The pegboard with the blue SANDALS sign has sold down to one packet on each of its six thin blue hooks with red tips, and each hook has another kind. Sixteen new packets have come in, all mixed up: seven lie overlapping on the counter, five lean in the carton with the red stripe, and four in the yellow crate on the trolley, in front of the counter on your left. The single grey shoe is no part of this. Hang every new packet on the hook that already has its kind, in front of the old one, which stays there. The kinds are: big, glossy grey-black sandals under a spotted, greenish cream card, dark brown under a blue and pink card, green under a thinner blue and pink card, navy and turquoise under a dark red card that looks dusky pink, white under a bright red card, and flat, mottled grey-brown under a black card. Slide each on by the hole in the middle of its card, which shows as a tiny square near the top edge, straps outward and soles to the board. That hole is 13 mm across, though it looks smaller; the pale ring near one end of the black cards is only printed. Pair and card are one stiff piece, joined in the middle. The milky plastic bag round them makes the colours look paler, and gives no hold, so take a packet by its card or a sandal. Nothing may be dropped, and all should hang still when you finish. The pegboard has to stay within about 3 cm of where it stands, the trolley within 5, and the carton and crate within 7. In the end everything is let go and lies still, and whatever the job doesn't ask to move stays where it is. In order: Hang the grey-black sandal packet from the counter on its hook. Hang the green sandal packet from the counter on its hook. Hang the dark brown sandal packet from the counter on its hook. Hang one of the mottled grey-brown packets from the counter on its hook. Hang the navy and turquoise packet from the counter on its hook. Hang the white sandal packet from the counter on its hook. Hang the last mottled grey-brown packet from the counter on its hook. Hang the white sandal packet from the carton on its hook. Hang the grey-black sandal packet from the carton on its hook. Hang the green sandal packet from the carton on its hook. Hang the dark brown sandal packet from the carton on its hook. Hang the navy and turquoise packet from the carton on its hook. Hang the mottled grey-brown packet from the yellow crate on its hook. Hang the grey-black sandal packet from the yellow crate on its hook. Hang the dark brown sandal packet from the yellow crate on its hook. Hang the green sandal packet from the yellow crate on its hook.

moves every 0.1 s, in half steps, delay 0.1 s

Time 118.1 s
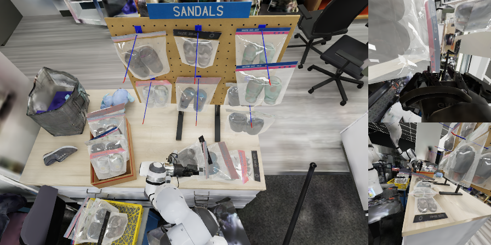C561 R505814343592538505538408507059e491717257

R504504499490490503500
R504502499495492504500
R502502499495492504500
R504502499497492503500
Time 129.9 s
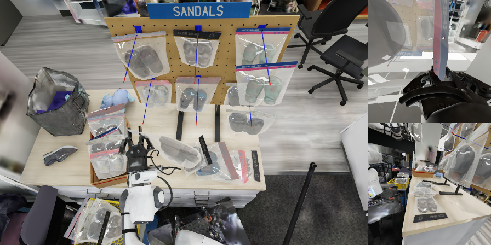C561 R439687352489476596401506490039e470742195

R509470503507498523490
R510472497507500510490
R511474495508500506490
R510474493507502504490
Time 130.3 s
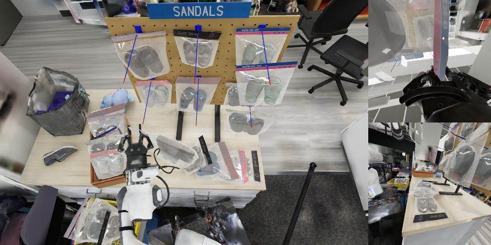C561 R439687353490475596401494488039e467742197

R510476493507502502490
R509480495506502500490
R507486496
R506492498
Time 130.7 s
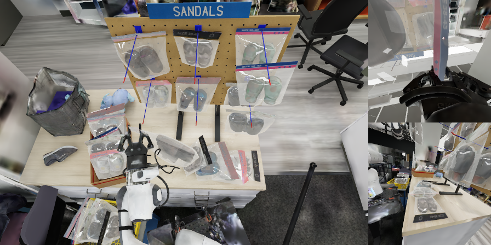C561 R440684353490472596401493488039e467742197

R504498499
hold
hold
hold
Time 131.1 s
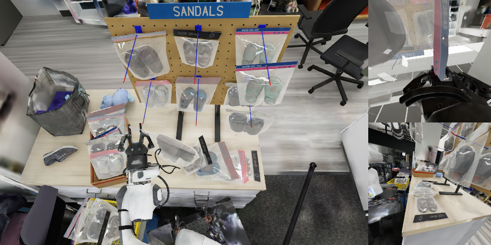C561 R440683352491471595401493488039e467742197

hold
hold
R502498506496496516490
R503496511495494533490
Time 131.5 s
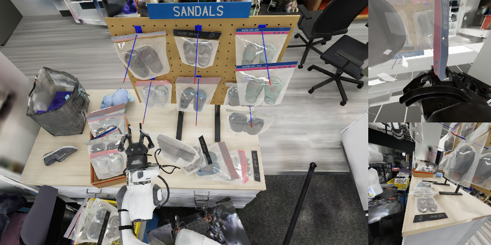C561 R441683352491471595401493489039e467742197

R503494518493492546490
R499496525493490552490
R500496529489490555490
R502496533490488557490
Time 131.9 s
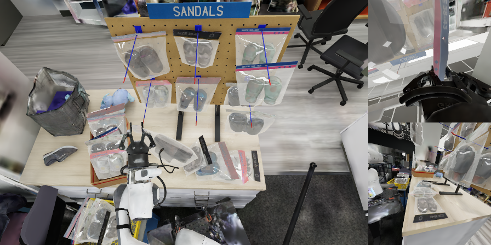C561 R442682354493471596404474486039e466741199

R504496534488488558490
R505496536488488558490
R505496538486486558490
R503496539486486558490
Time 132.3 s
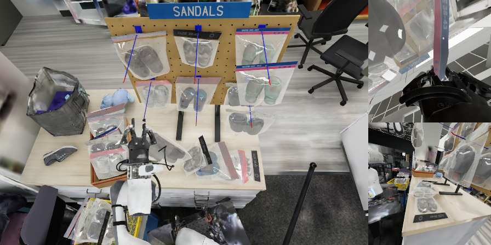C561 R444682358496474597415450483039e463740202

R504496541486486558490
R504496543486486558490
R507496544486488558490
R507496546487488560490
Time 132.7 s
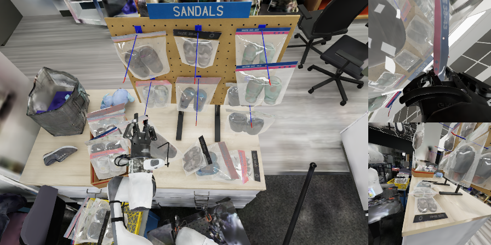C561 R446682363497479598432429482039e462739205

R509498545485488561490
R509498545485486561490
R509498545484488559490
R510498547484488559490
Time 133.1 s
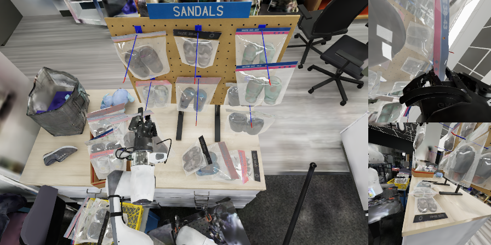C561 R449682369497484599454412485039e461737209

R510490547484490553490
R507484544487492546490
R502484535490492536490
R499476532493494527490
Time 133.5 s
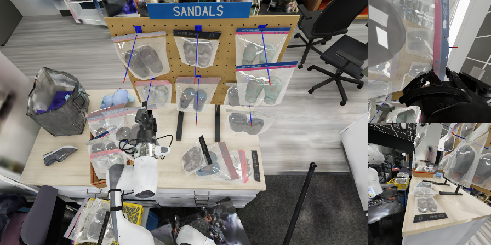C561 R451681375496490599474404489039e460735213

R495474531494494523490
R493474527495496518490
R495476525496496516490
R493484517495498512490
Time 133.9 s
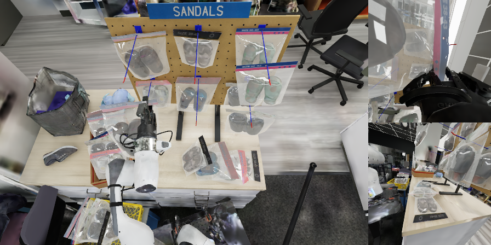C561 R452677378495491599481402490039e459733217

R493492512495498512490
R492498509497498509490
R493500506497498509490
R493502506497498509490
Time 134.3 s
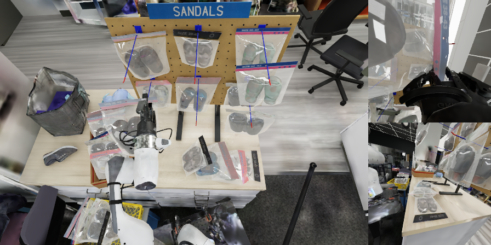C561 R452675379495491599482402490039e459733219

R495502506497498509490
R497502505497500509490
R499500502498500507490
hold
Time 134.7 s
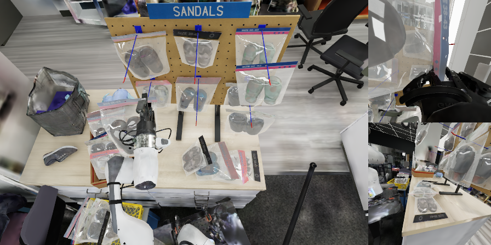C561 R451676380494492599485402491039e459733219

hold
hold
hold
hold
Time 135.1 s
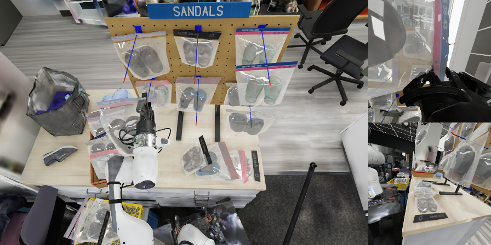C561 R451675380494492600486401491039e459733220

hold
R500496500
R501490502
R500476508
R502462514
R502450520
